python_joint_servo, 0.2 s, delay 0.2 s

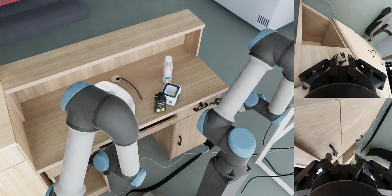R joints -255 -47 130 -124 -49 -24, 355 -515 -93, 50 71 -50, -71 0 -71, 85. L joints -239 -58 146 -144 -47 77, 373 296 -53, 38 70 -61, -60 69 41, 36. Camera -332 300 1202, 57 -31 -76, -47 -88 0
right.servo_j([-4.456, -0.826, 2.267, -2.172, -0.847, -0.420])
right.gripper.move(0.085)
left.servo_j([-4.174, -1.018, 2.557, -2.517, -0.816, 1.343])
left.gripper.move(0.036)

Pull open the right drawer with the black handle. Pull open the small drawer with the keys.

right.servo_j([-4.400, -0.771, 2.288, -2.282, -0.806, -0.368])
left.servo_j([-4.103, -0.914, 2.560, -2.681, -0.779, 1.424])
